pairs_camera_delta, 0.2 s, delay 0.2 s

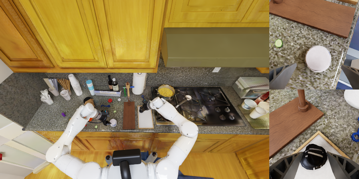R 80 191 1235, -41 25 88, 69 -54 48, 42. L -242 294 1110, 45 48 75, 35 69 -64, 77. Camera 1111, -1 -68 -74

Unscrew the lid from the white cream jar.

R: position x=+0 y=+0 z=+0 grip=+1 | L: position x=+8 y=+14 z=+21 rotation rx=+0.1 ry=+0.2 rz=+0.4 grip=+1
